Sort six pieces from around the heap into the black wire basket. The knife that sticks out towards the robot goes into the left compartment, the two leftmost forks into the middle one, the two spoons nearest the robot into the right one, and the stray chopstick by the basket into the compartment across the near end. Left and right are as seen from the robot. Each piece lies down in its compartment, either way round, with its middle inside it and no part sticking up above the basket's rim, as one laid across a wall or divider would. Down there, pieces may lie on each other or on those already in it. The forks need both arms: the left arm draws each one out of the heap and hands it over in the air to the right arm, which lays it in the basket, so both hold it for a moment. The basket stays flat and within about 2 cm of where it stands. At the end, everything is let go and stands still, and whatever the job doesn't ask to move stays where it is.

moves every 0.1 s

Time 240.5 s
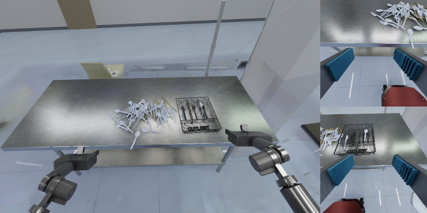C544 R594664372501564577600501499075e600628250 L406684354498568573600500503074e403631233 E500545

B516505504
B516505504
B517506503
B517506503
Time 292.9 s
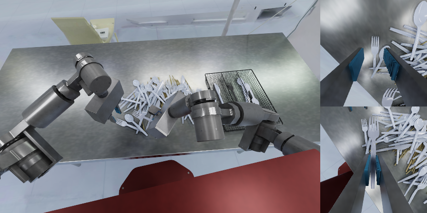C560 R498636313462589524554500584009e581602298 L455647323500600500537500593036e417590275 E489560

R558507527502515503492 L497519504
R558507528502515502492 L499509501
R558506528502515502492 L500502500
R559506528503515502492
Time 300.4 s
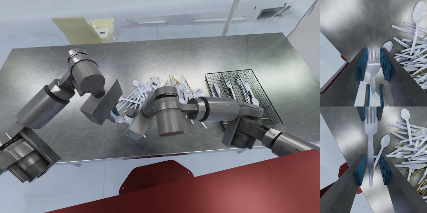C560 R476639310462591516541501591017e564595299 L456641319500600500538500592022e416589275 E489560

R500502500500500500475
R500501500500500500492
R500501500500499500492e502498504
R500500501500499500492e502497504
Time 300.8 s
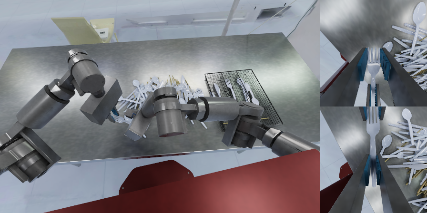C560 R476640309462591516541501591010e564595300 L456641318500600500538500593022e416589275 E489560

hold
hold
hold
L500500500500500500515
L500500500500500500515
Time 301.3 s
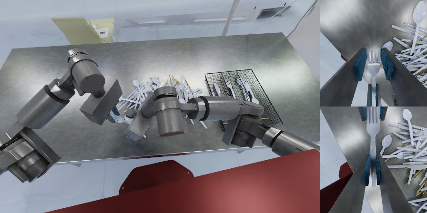C560 R476640309462591515539501592010e565595300 L456641318500600500539500592031e416589275 E489560

R505501497 L498497501500500500509
R510501496 L496494502
R521502498500503500492 L491489501
R531502500500505500492 L486486500
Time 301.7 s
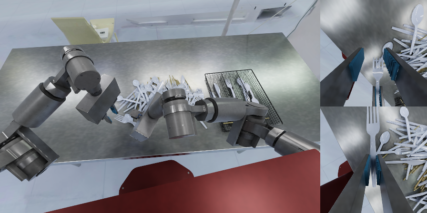C560 R482639309462591517541500591010e570597300 L454638318500600499540501592036e414589276 E489560

R543503507500508500492 L479486497
R552504515500512500492 L474485494
R557505520500514500492 L469486492e474498498
R560505522500514500492 L466488490e471499496
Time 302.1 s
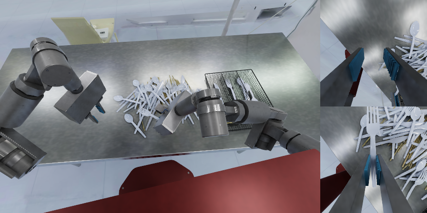C560 R505640316465591524556500583010e587602299 L442631315501600499541501591036e405588275 E489560

R561505523500515500492 L467489490
R562505524500516500492 L470489491
R562505523500515500492e544510480 L477492494
R561505523500515500492e542509477 L484495496
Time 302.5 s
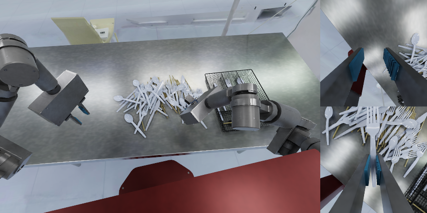C560 R531642327471590531574500567010e607605293 L431627311500600499540501592036e397588273 E489560

R560505522500515501492 L492498498
R561504522501515500492 L498500499
R561504522500515500492
R561505522500515500492 Le494496501
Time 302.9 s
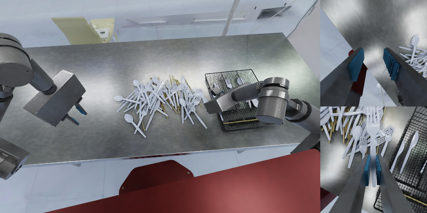C560 R557643337479590538587500549010e625604285 L429626311500600499540501592036e396588273 E489560

R561505522500515500492e528498475 Le493495501
R561504522500515500492e524498476
R560504522500515500492
R560504522501515500492
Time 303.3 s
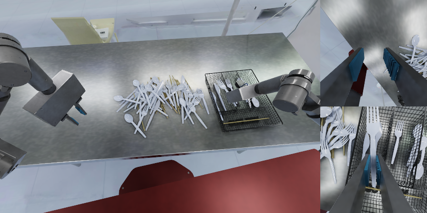C560 R583644348488590542596500528010e636602276 L429626311501600499540501592036e394587273 E489560

R553508519501513500492
R545513515500511500492
R529520510500507500492
R515525505500504500492
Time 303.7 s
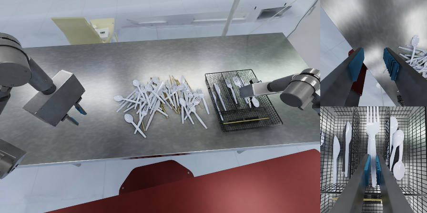C560 R600651354494589544599500514009e642600271 L429626311501600499539501592036e394587273 E489560

R507524502 Le495496501
R501522500 Le495496501
R500516499
R500510499
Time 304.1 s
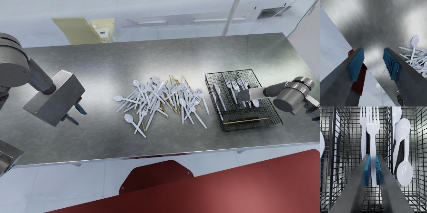C560 R601658354494589544599500513009e641602268 L429626311501600499539501592036e393586273 E489560

R500504500500500500514
R500501500500500500512
R500501500500500500505
hold
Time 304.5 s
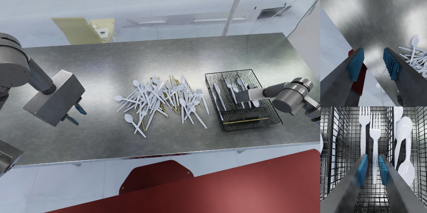C560 R601659354494589544599500513021e641602268 L429626311501600499539501592036e393586273 E489560

hold
hold
R500493499
R500486499
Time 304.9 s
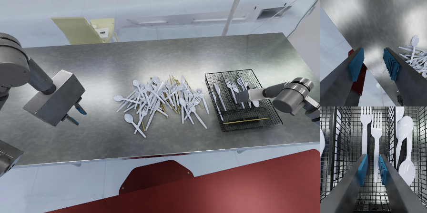C560 R601658353494590544599500514021e641602268 L429626311501600499539501592036e393586273 E489560

R497477497
R495469494
R491464488500500500504
R487461483
